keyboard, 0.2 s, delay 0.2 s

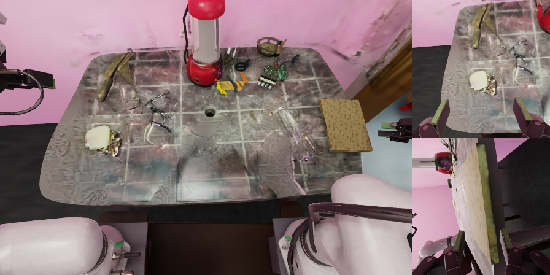R 655 810 400, -91 33 25, 32 95 -8, 56. L -403 452 342, -2 87 49, 100 1 2, 91. Camera 849, -1 91 42, 100 1 0

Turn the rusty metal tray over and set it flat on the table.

R> a9 f11 w4 i2 j7 x1
